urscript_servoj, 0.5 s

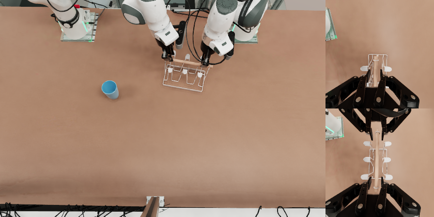R joints 45 16 17 -115 -1 146 -18, 307 67 202, 6 27 -96, 98 -19 1, 36. L joints 9 -16 -50 -142 -19 130 -108, 337 223 201, -1 0 -100, 98 -18 -1, 36. Camera 867 28 1039, -33 0 -95, -1 100 0
servoj([0.7895, 0.2820, 0.2986, -2.0094, -0.0230, 2.5425, -0.3103]) # right
rq_move(151) # right
servoj([0.1555, -0.2777, -0.8643, -2.4803, -0.3276, 2.2700, -1.8895]) # left
rq_move(150) # left

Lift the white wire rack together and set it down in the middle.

servoj([0.7996, 0.3356, 0.2899, -2.0061, -0.0368, 2.5888, -0.2979]) # right
rq_move(152) # right
servoj([0.1685, -0.2331, -0.8893, -2.5274, -0.2977, 2.3667, -1.9013]) # left
rq_move(151) # left
